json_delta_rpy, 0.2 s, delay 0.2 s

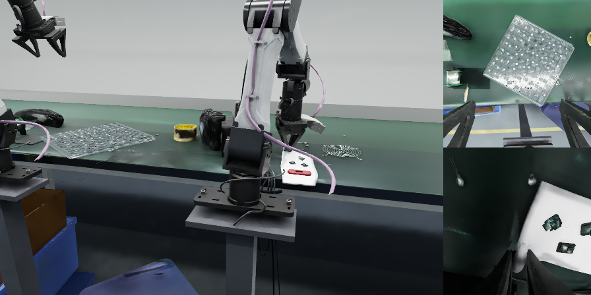R 352 -378 36, 8 1 -100, -92 -38 -8, 14. L 275 349 300, 46 -2 -89, -1 -100 2, 90. Camera -577 -409 337, 92 23 -32, 25 -97 0

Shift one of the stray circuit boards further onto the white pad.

{"right": {"position": {"x": -1.2, "y": 0.0, "z": -5.1}, "rotation": {"roll": 0.2, "pitch": 1.1, "yaw": 0.0}, "grip": 0.09}}
